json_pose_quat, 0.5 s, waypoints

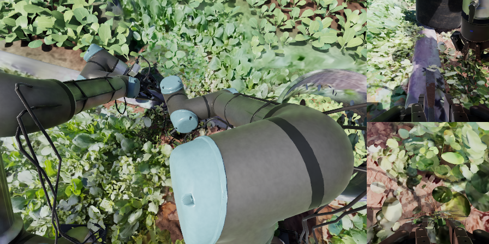R 428 -47 284, -29 -18 -94, -53 85 0, 31. L 607 91 345, -23 -75 -62, -96 29 1, 33. Camera 166 -50 1135, 37 3 -93, 3 -100 -2
{"right": {"position": [0.428, -0.047, 0.284], "rotation": [0.169, 0.274, -0.946, 0.047], "gripper": 0.031}, "left": {"position": [0.607, 0.091, 0.345], "rotation": [0.354, 0.540, -0.720, 0.255], "gripper": 0.033}}

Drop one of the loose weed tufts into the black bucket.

{"right": {"position": [0.434, -0.043, 0.304], "gripper": 0.000}, "left": {"position": [0.610, 0.102, 0.360]}}
